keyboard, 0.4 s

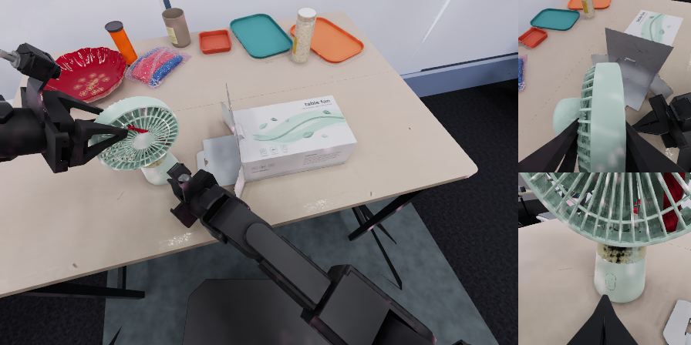R -189 438 225, -80 22 56, 58 2 82, 0. L -233 278 245, 55 58 60, 68 10 -72, 40. Base. Camera 491, -1 87 50, 100 1 0

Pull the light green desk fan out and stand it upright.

R> a7 f4 w7 i1 L> a3 w5 x19
